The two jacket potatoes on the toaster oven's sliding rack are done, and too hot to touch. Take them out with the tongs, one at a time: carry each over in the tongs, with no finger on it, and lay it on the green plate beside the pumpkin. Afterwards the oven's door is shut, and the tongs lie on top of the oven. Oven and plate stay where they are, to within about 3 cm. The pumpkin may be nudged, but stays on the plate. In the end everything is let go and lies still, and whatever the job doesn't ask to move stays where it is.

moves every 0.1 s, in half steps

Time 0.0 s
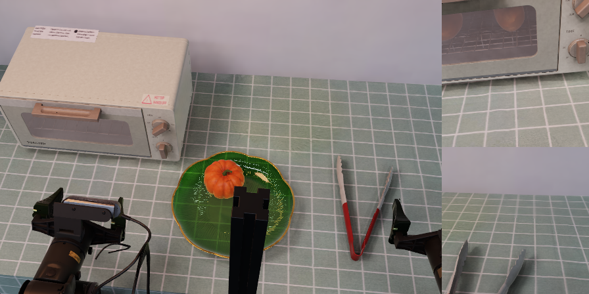C554 R585685354502526596600498498098 L440691362507535593599512489099

R496504502492498503500 L499488508500496494500
R492510505486498507500 L495476516497492488500
R485520509467496512500 L489450545496480472500
R475528514453494517500 L484424569499470458500
R467536520441494520500 L476418596505464450500
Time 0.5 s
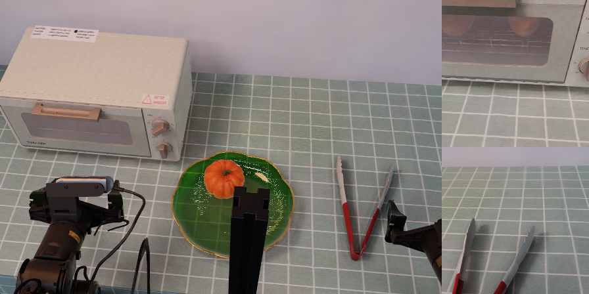C554 R582689355498544590600505500098 L438685368501540592600498500099

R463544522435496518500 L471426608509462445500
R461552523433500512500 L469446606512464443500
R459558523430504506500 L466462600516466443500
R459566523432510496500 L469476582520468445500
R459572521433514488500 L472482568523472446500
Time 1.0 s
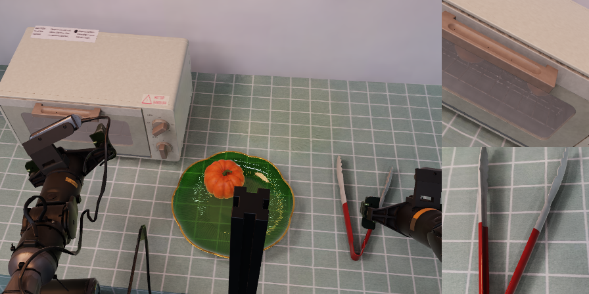C554 R573701360493581558599513494098 L432679387492536593590462523099

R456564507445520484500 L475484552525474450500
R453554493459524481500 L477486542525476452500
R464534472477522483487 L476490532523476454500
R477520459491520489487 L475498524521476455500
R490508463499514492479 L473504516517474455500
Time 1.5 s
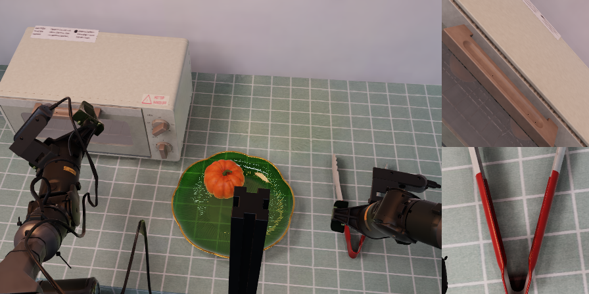C554 R563711356505593538598503480083 L427677394485526595569433529099

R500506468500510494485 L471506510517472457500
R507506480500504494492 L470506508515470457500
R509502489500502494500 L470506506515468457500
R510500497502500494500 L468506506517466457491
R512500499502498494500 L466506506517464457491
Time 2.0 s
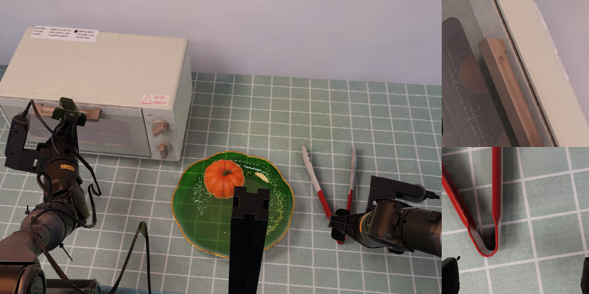C554 R563711353507593537597502476072 L421679395473523593539414533093

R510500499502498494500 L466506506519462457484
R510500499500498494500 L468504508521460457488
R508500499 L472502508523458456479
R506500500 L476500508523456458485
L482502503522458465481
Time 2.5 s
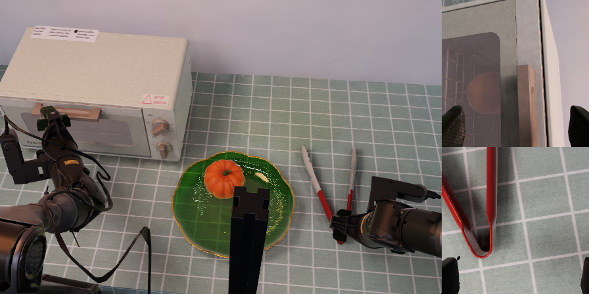C554 R564711353509592537597500477072 L416682396454523586503404528063

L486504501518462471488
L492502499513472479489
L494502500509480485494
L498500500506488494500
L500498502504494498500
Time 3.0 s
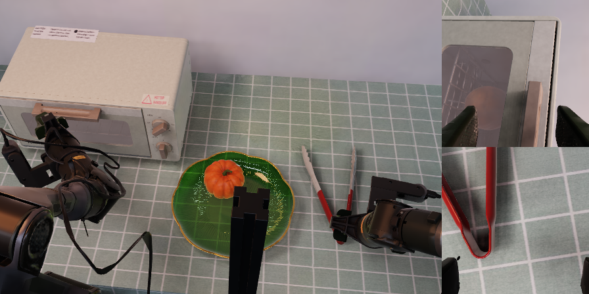C554 R564711353509592537597500477072 L414683396444524579487403521049

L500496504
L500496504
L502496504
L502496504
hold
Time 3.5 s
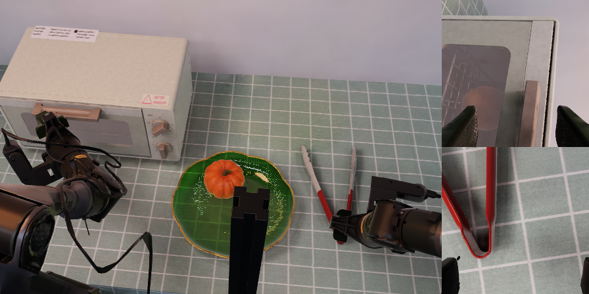C554 R564711353509592537597500477072 L414683396443524579487403520049

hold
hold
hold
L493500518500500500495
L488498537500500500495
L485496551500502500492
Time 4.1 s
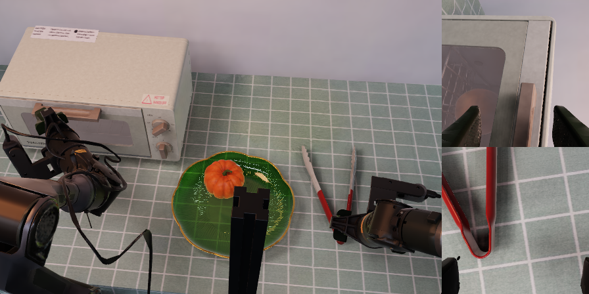C554 R564711353509592537597500477072 L413682399442523578487403519043

L488498559500504500492
L493502541498504498493
L497504522
L500506506498504498492
L502506502498504500492
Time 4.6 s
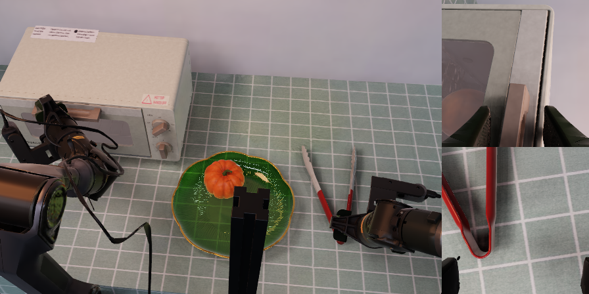C554 R564711353509592537597500477072 L412682405443522579487403518030

L502504502498504500492
L500506500496502500492
L500506500496502500492
L500504500498502500492
L500502500498500500492
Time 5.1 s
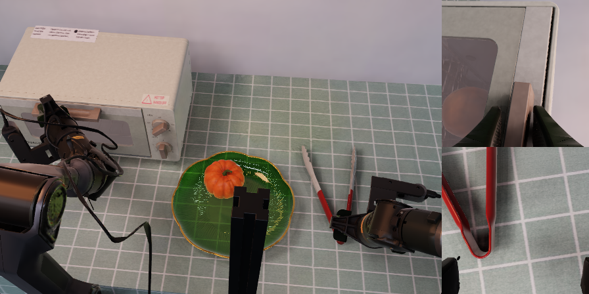C554 R564711353509592537597500477072 L412682406444524579486403519018

L500500500500500502492
L500500500500500500495
L500500500502500500495
L497504480505498492506
L495508460509496485500
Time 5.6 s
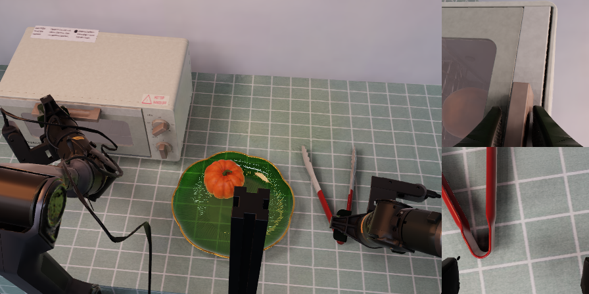C554 R564711353509592537597500477072 L412682405444523580488403519018

L492516444513494479500
L490520435514492473500
L490526433516490469500
L490532433518490465506
L488536433520488463500
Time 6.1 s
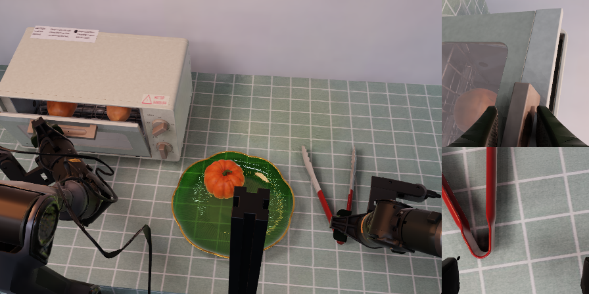C554 R564711353509592537597500477072 L411685395445522581479403512023

L488540433520488461506
L489532449514488467500
L490524465510488473506
L490518477507490480500
L493516480505492482500
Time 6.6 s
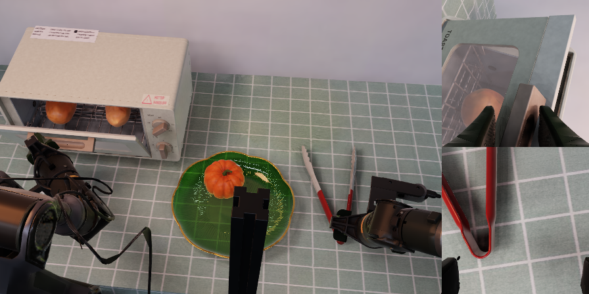C554 R564711353509592537597500477072 L411688390446522581470405506026

L493514482503492484500
L491514483503492486500
L493512484501494488500
L495510488499496492506
L496508494
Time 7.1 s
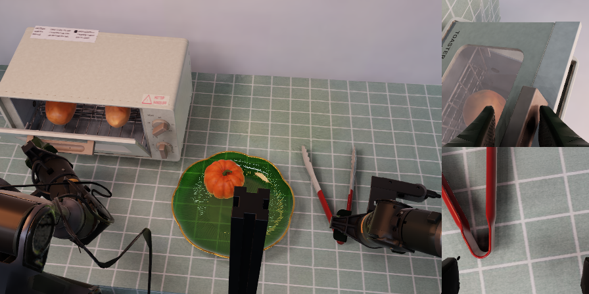C554 R564711353509592537597500477072 L410689388445524580464407503026

L498504496
L498504498
L498504500
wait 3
R485500521500488500506 L498502500498500502516
R471500542500474500506 L498502500498500502516
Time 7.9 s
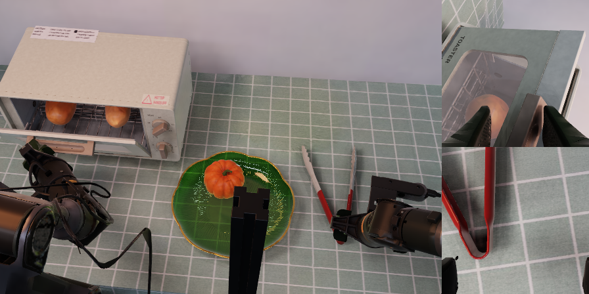C554 R564711354509592537598499479075 L409691387444527578460408503036

R456500561502464502510 L503486492497518512510
R442498572502458504507 L509462489498538524500
R455524555502470504496 L517446487496548534500
R470548536502484504495 L527438490493552543500
R483560519502496506493 L532438498485548553493
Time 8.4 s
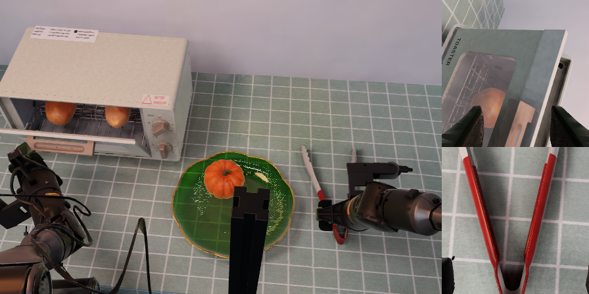C554 R558716363502593538600498499077 L408686382456526586471405513040

R491562513 L530442502478542560493
R493554508500500504494 L527446514470538560489
R493548508 L520442527468536560493
R492530507 L517446543461534553486
R494516502 L515450553457534547489
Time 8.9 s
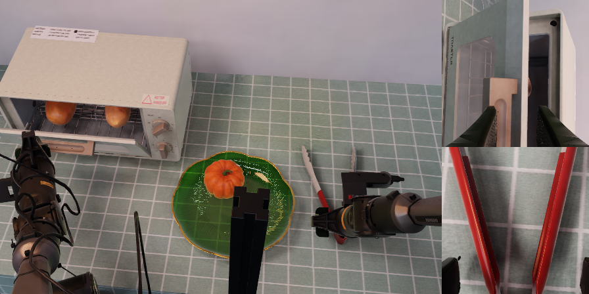C554 R557725364501592539600499499071 L412680384468537587505409540021

R496508500498500502460 L514456561455534541485
R498506498498500502460 L514462565452536537490
R498506498498500502460 L514484563450538535488
R498506498498500500462 L514498559448538533493
R498506498498500500474 L513528553450540529500
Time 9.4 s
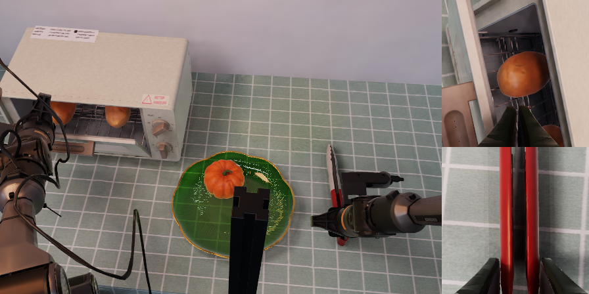C554 R557725365501592539600500500022 L414680395477563574530432567000

R498506498498500500479 L511548549452538527500
R498504500498500500479 L505550520464538530500
R500504498498500500479 L503536492476532528500
R500496500 L498526468484530529500
R500488502500502500490 L495524456486526527500
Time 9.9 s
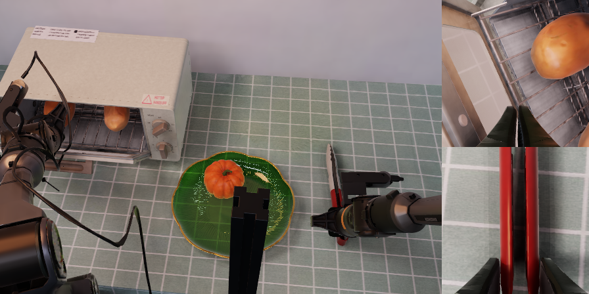C554 R557725365500592539600500500022 L415691395482578560549454574000

R482466507505506514490 L493526446488526527500
R463444512510510529490 L492526442488526527500
R442430526515516549490 L513494449500536534500
R428424537520520563490 L533462458513546539500
R417416543523520571490 L548434469525554544500
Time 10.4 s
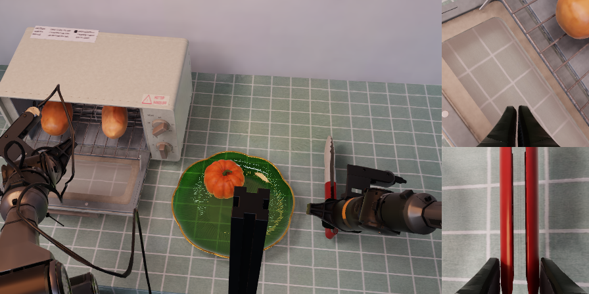C554 R550718367483589543597523491022 L417696380480578559569468565000

R413406544525518575490 L555424478529556546500
R414394540523518577490 L557420484533556546500
R416384537521516577490 L557418486533556544500
R418374531519512579490 L557416488533556544500
R420366527517508579490 L559416490533554542500
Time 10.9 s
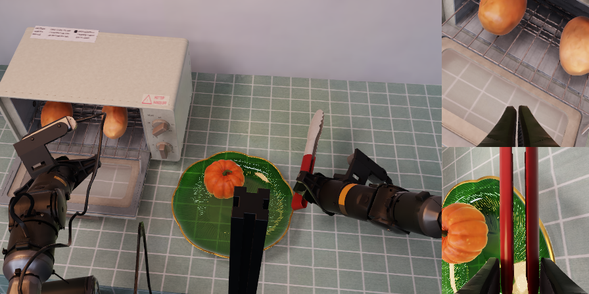C554 R534702373451567556572567483022 L429682375487561578593480531000

R421354525515506579490 L548430495526542534500
R423346525515508577490 L536444498522532527500
R430340527511512579490 L518460501515518519500
R438338526509516580490 L508466503513512513500
R441334524505516582490 L504470506511508511500
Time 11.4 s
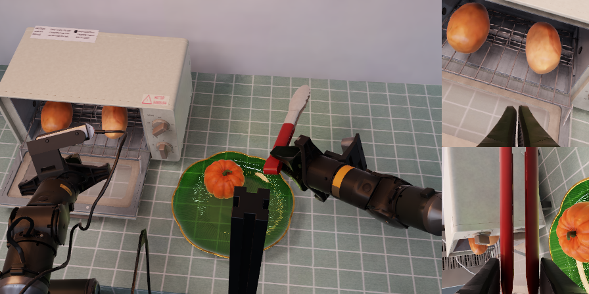C554 R521679378431536563531593480022 L434678373494554584598487515000

R447332521505516580490 L503470508511506509500
R455332519503516580490 L503470508510506507500
R461334515501516578490 L503470508512506507500
R473352512501514570490 L503472508510506507500
R480372507500514560490 L501476508510502505500
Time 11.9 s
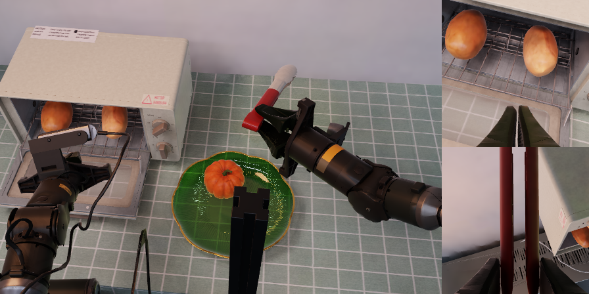C554 R512655382430506571482595474022 L435676374495552585599491512000

R488400505503510544490 L500484506506500502500
R494422502504506532490 L500490504
R498442500507504520490 L500496502
R500454498509502511490
R500460498509502509490
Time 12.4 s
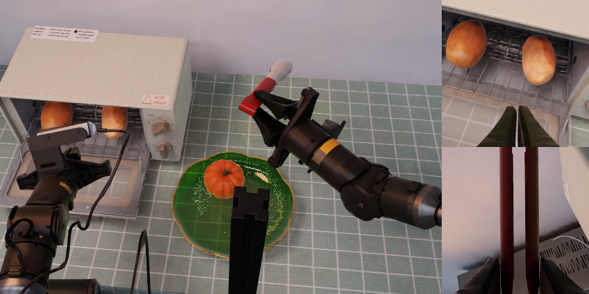C554 R511649383433498574468591473022 L435674374494550586599490512000

R500460498508500507490
R500460498508500507490
R500460498510500507490
R502466496508500505490
R502474496506500504490
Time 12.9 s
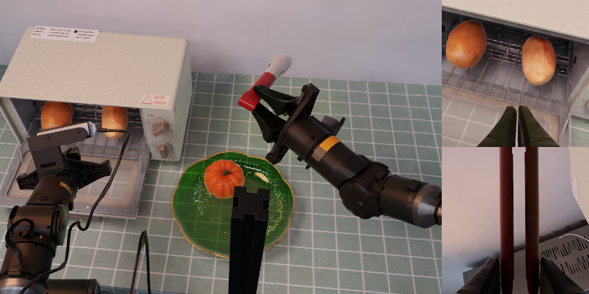C554 R511646383433495574466591475022 L435674374494550586599490512000

R502482496
R502490498
R502496498
hold
hold
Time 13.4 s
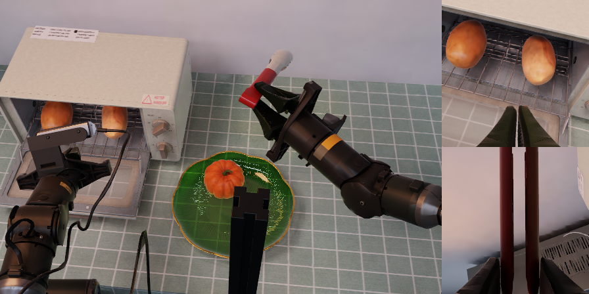C554 R511644382433493574465591477022 L435674374494550586599490512000

hold
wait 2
L512496505498504494500
L525492510493506486500
L562480524482514471500
L592472534473520458500
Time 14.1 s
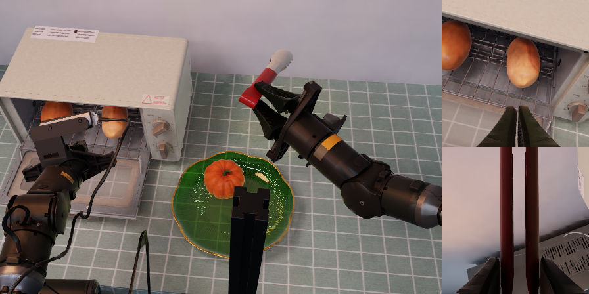C554 R511644382433493574465591477022 L440671377502554584598482509000

L620464534466524446500
L634460531462528442500
L642454523462528440500
L643450517462528438500
L641446511462526438500
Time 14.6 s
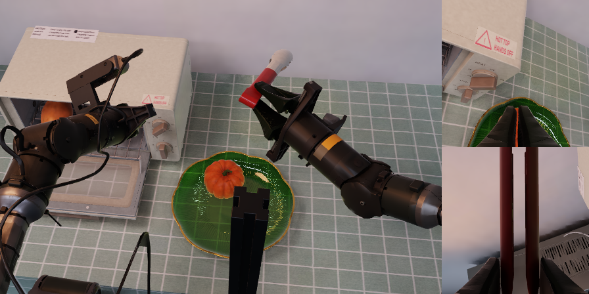C554 R511644382433493574465591477022 L466660384540563567584446501000

L637444507460524436500
L629442504458522437514
L620440502456522437513
L610438499454520439540
L604434497454520441531
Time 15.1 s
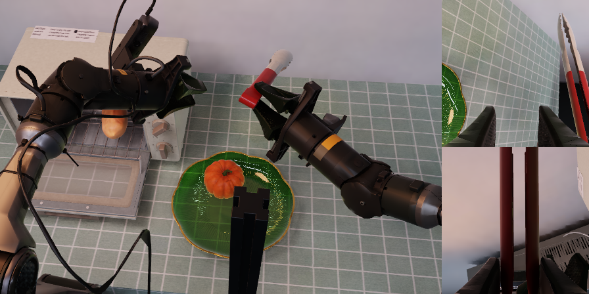C554 R511644382433493574465591477022 L490649388572555543555418512034

L596446498461518450537
L588458500467516458522
L568478500478512473512
L550492501487508485500
L528498498493506492500
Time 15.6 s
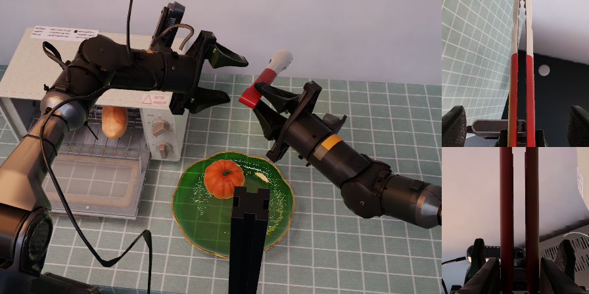C554 R511644382433493574465591477022 L504644389585545529539411524064

L514496499498504494500
L506494500
L504494498
L504494498
L504496498
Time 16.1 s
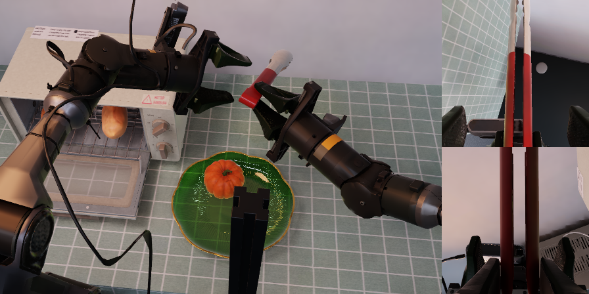C554 R511644382433493574465591477022 L505644389585544528537411525064

L502496498
hold
hold
hold
hold
L526512506500500502500
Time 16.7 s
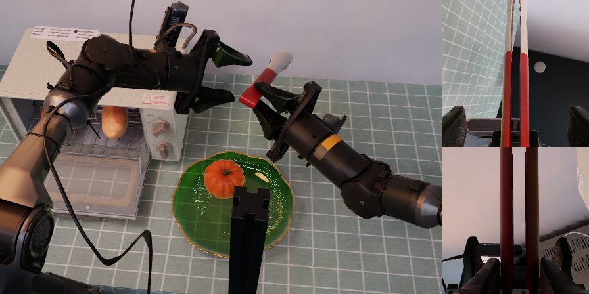C554 R511644382433493574465591477022 L505644389586543528537410524064

L551526517502498504500
L562532522
L558532526502494504500
L548524525502494502500
L543520521
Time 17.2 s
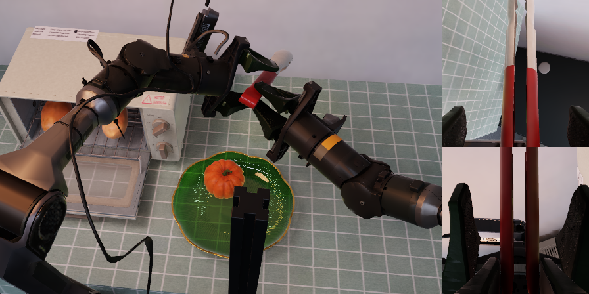C554 R511644382433493574465591477022 L517650392585545528539411524064

L527512514
L513504509
L504498506502498500460
L502496504502498500460
L502496504502498500460
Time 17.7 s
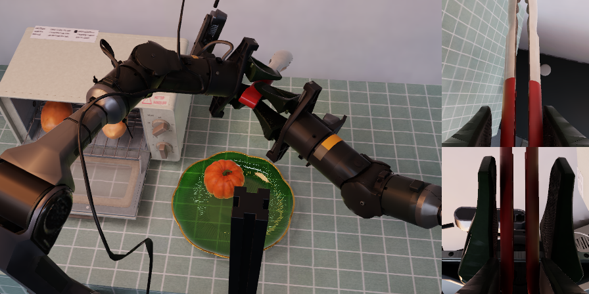C554 R511644382433493574465591477022 L520651393585545528539411524031

L500498504502498500470
L500500502500498500478
L500500502500498500478
L500500502500498500478
hold
hold
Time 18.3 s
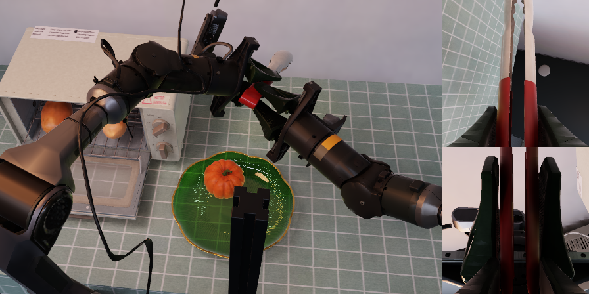C554 R511644382433494574466591476022 L520651393585545529539411524023

hold
hold
R500500500500500500531
R500500500500500500531
R500500500500500500525
R500502500500500500506
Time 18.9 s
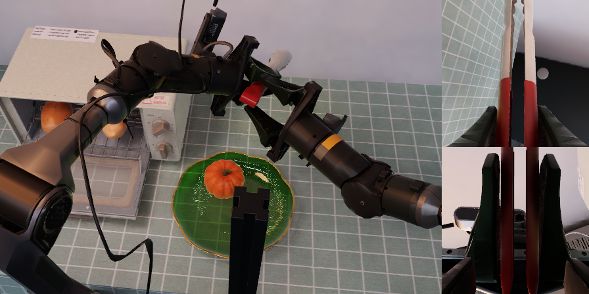C554 R511644382433493574465591477052 L520651394584544530538411525023

R498502500 L500502496
hold
hold
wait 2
R510502493
R517502483
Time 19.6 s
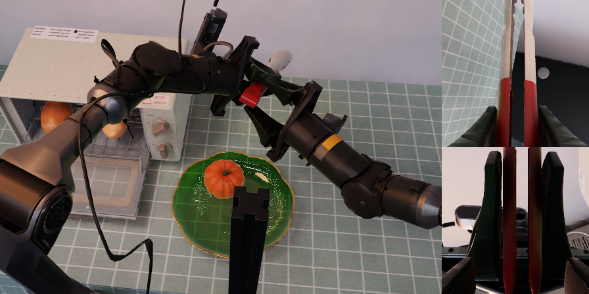C554 R511643382433492574465591477052 L520651394585544530538411524023

R540510461501500492500
R559520444503502484500
R559536452510502463500 L485504491502502504490
R550544469517502447500 L471508480505504510490
R537550488520502435500 L437518450509508519490
